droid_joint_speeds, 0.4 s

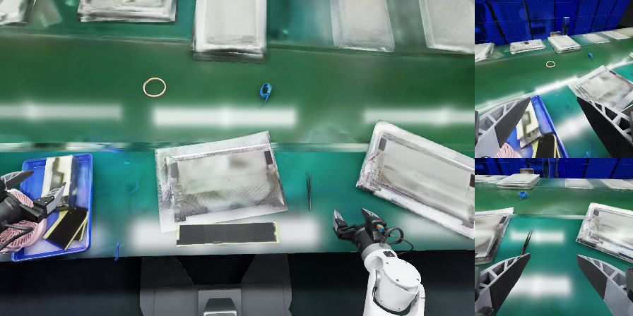R joints -133 -75 128 -125 19 37 26, 306 -393 87, 79 3 -61, 3 -100 -1, 80. L joints 130 -42 -152 -121 -38 53 -49, 352 404 281, 74 -30 -60, -38 -93 0, 80. Camera 150 3 933, 37 -6 -93, -2 -100 6

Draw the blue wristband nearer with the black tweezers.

[0.21, -0.28, -0.74, 0.08, -0.30, -0.14, -0.68, 0.00, 0.00, 0.00, 0.00, 0.00, 0.00, 0.00, 0.00, 0.00]
